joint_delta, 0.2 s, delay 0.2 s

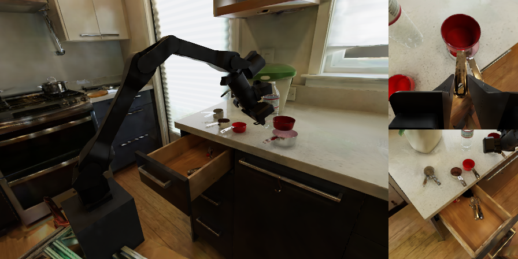R joints -18 127 109 -41 9 15, 516 -198 97, 43 -31 -85, -58 -81 1, 17. Camera -79 -473 351, 64 66 -40, 69 -72 -7

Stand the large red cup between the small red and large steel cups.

R525409360563426344483
